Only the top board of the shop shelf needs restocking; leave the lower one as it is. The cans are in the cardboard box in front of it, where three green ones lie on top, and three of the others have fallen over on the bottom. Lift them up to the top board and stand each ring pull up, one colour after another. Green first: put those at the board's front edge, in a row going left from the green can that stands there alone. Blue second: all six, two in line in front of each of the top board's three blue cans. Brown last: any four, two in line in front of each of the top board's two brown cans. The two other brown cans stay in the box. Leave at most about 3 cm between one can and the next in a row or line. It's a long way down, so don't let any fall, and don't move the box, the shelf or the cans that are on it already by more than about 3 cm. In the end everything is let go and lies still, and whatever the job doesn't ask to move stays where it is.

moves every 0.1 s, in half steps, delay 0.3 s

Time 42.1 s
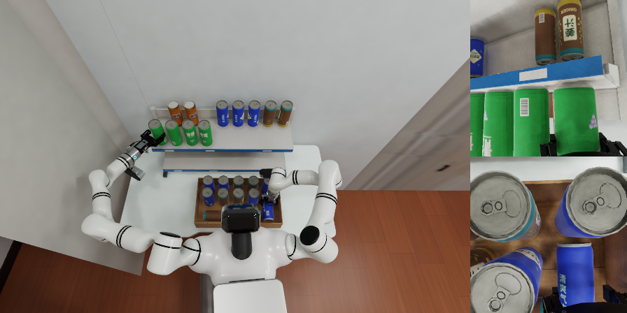C559 R545817366500600500600500500062e589707352 L412736426549517585413500550056e389713306

R500522500
R502518499e505528491
R502516499e507528490
R504518495
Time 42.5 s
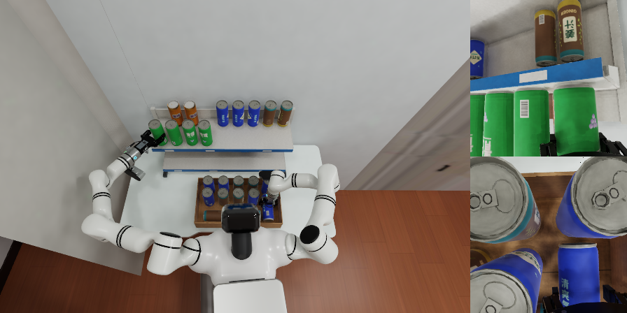C559 R545822365500600500600500500062e589714351 L412736426549517585413500550056e389713306

R503516498
R503514500
R503508500
hold
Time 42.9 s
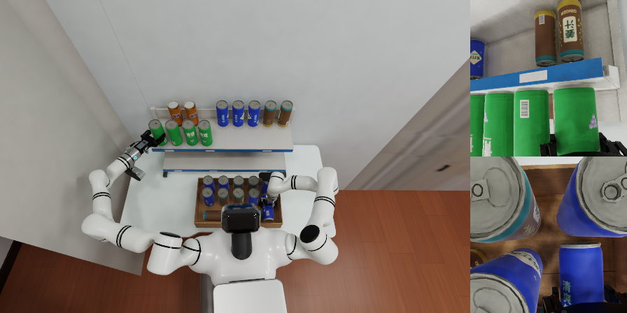C559 R545825365500600500600500500062e590718350 L412736426549518585413500550056e389713306

hold
hold
R503502500500500500460 L500500500500500500514
R500500500500500500460 L500500500500500500507
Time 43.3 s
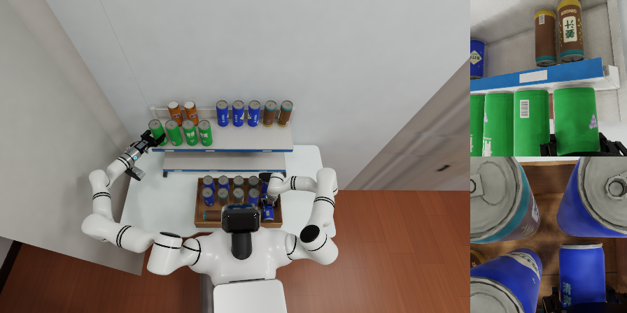C559 R545826365500600500600500500062e589719350 L412736426549518585413500550056e389713306

R500500500500500500460 L500500500500500500505
R500500500500500500460
R500500500500500500460 L499504498
hold
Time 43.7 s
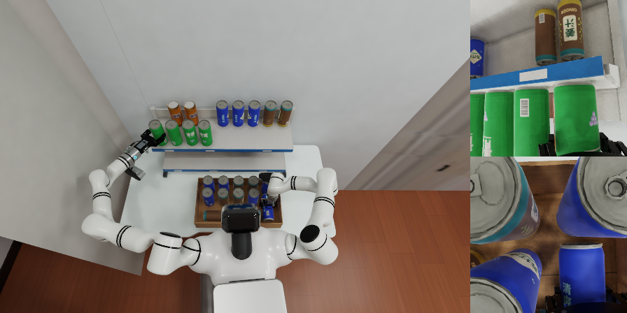C559 R545826365500600500600500500056e590719350 L412736426549517585413500550061e389713306

hold
R500478500 L493500488
R500456500 L489498479
R500440500502498503490 L478492464
R504434495504494505490 L472490454
R508432494505490504490 L472494444500502507500
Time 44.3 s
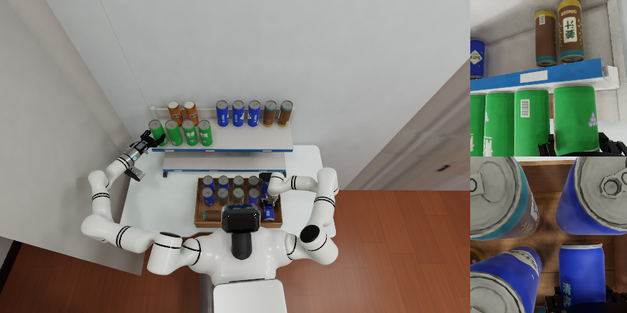C559 R545824365500600499600500500056e590717350 L411736424549517585413500550061e389713304

R510432497507488502490 L478498441503506513500
R513432497508486504490 L497508450503512523500
R514432499509482505490 L517518459503516530500
R518434501512480506490 L529520465503520533500
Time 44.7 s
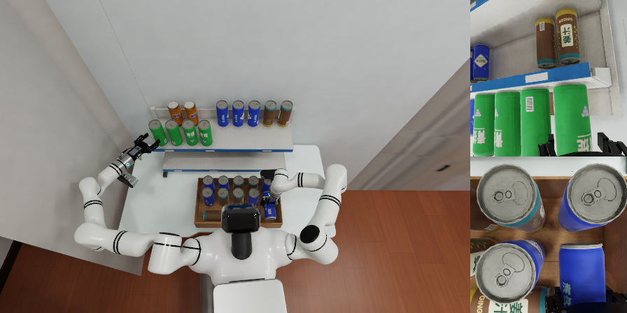C559 R545811363497600502600503506056e596708349 L406734415550518585414497551061e387710297

R520434503513478507490 L528524468503520533500
R522436506515476506490 L529524472504520532500
R523436510516476508490e551456445 L531526474504522532500
R521436511517476509490e551458435 L532526476503522533500e497470502
